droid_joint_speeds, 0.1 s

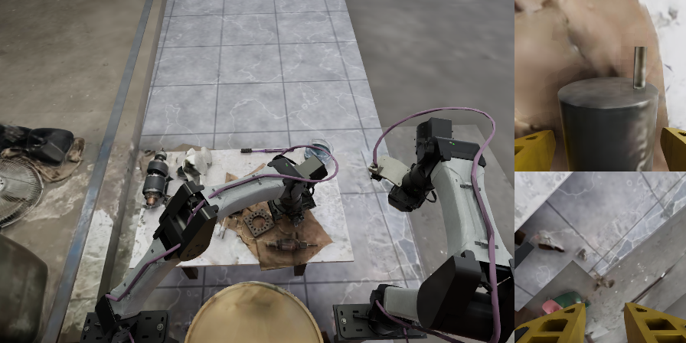R joints -14 75 69 -71 0 -64, 249 -374 182, 22 -6 -97, 74 -64 21, 25. L joints -56 141 122 -58 -5 -72, 302 -123 31, 19 -13 -97, 26 -95 17, 69. Camera -122 -24 846, 57 0 -82, -3 -100 -2

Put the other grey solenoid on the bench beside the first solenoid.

[0.00, 0.00, 0.00, 0.00, 0.00, 0.00, 0.73, 0.00, 0.00, 0.02, -0.02, 0.00, 0.00, 0.27]
